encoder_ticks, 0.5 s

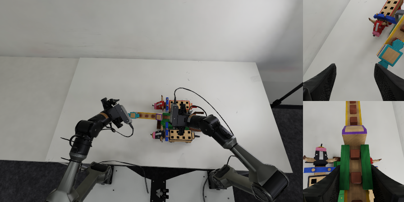R joints 39 70 -58 17 39 -67, 243 -44 242, 41 57 -71, 88 -4 48, 42. L joints -11 53 -56 -15 49 59, 263 201 297, 71 -32 -63, -68 -52 -51, 60. Camera -81 34 996, 48 3 -88, 4 -100 -1
2486,2850,1389,2247,2489,1281,42,1921,2651,1407,1878,2604,2714,60

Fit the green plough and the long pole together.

2490,2853,1388,2225,2489,1296,0,2047,2698,1420,1908,2623,2635,60
